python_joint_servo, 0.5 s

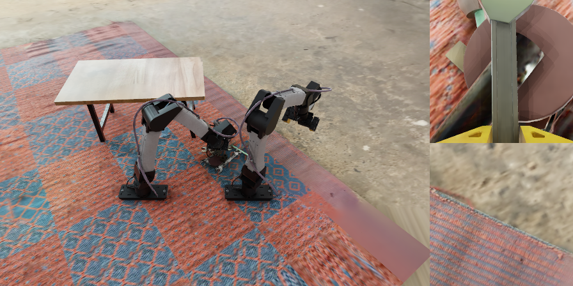R joints -45 89 72 -49 -6 -13, 275 -465 160, 38 -21 -90, -50 -87 -1, 94. L joints -62 108 57 -8 -33 -42, 274 -100 43, 69 -12 -71, -18 -98 0, 12. Camera -741 -84 990, 73 0 -68, 0 -100 0
right.servo_j([-0.778, 1.558, 1.261, -0.847, -0.107, -0.227])
right.gripper.move(0.094)
left.servo_j([-1.079, 1.878, 0.986, -0.139, -0.579, -0.741])
left.gripper.move(0.012)

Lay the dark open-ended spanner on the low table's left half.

left.servo_j([-1.082, 1.735, 1.168, -0.403, -0.584, -0.746])
left.gripper.move(0.000)
